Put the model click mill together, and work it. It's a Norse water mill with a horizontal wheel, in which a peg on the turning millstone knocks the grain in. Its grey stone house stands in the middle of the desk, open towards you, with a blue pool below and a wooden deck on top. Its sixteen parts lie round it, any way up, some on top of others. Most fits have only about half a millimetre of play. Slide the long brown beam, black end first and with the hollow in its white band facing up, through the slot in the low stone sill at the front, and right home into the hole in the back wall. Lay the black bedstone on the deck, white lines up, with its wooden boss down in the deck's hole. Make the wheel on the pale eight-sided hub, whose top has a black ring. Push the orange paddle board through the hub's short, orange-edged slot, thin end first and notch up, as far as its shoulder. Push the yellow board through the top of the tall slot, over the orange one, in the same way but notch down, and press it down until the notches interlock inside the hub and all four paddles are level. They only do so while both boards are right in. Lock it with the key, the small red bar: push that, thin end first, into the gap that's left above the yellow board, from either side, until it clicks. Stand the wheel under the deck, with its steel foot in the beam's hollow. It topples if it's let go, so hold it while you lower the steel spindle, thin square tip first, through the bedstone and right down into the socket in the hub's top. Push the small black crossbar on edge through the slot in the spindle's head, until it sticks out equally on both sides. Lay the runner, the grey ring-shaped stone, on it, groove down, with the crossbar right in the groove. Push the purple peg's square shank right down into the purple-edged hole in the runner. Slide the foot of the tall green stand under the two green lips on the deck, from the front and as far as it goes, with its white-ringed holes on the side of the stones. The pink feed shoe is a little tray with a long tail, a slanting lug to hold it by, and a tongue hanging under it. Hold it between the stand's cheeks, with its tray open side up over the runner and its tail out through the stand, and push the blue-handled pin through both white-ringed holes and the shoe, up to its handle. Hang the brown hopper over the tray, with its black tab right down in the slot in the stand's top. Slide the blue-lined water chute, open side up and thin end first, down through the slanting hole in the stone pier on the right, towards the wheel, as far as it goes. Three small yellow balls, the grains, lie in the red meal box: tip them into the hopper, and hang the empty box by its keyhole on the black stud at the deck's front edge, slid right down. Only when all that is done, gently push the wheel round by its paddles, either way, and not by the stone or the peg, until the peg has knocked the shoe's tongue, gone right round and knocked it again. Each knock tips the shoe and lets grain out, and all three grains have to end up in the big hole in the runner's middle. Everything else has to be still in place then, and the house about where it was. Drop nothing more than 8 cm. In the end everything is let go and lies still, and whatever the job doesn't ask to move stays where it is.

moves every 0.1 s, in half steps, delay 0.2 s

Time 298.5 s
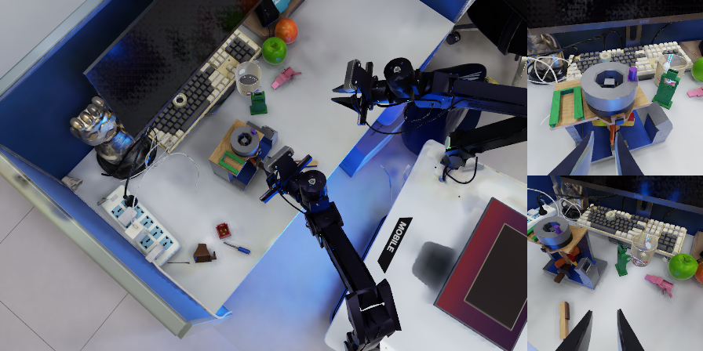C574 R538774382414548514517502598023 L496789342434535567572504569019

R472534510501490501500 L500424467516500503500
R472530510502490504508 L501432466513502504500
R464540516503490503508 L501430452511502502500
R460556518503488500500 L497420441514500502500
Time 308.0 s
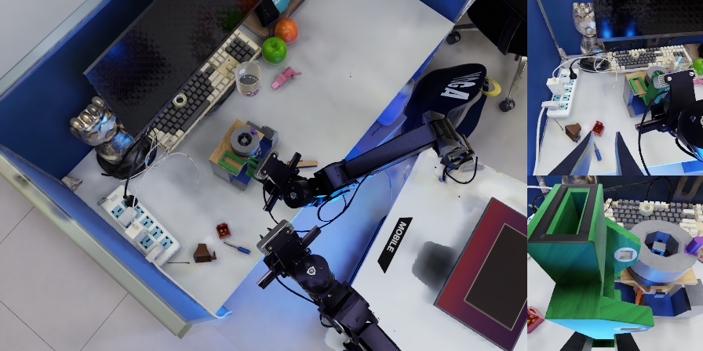C574 R490793335425552541549501587016 L496750289439546565572499569019

R491502498
R491500498
R494498500
R499496501
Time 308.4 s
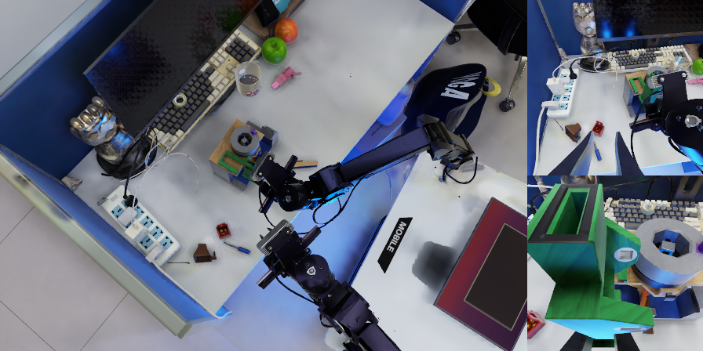C574 R488795334425552542550501587016 L496750289439546565572499569019

R500492503
R501492501
R503492503
R501496501
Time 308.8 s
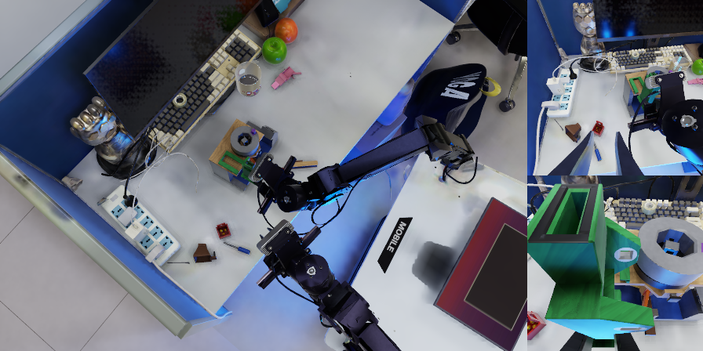C574 R487795334426552542550501587016 L496750289439546565572499569019

R501496501
hold
hold
hold
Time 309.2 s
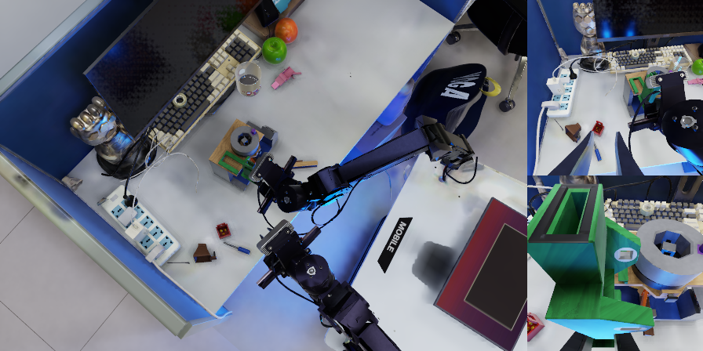C574 R488795334426551543551500586016 L496750289439546565572499569019

R497496506501502501490
R495494512502504504490
R495496509
R496500507
R497502503
hold
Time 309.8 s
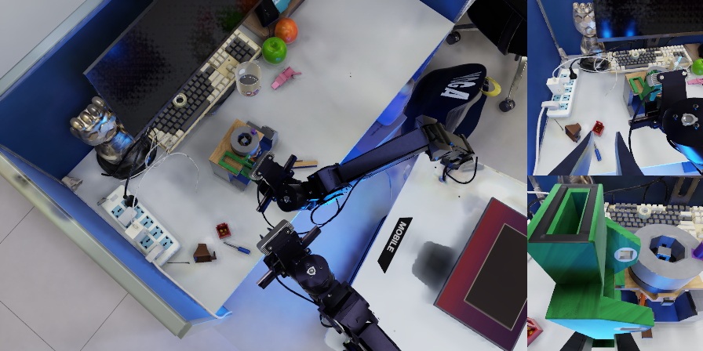C574 R487794335426550545552501585016 L496750289439546565572499569019

hold
hold
hold
hold
hold
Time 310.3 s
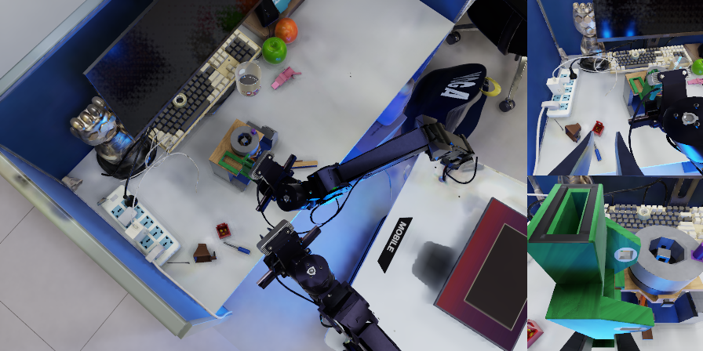C574 R487793336425549545552501585016 L496750289439546565572499569019

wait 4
R500502497
R500502494
R500500494
R501498496
R500496497
R500496500
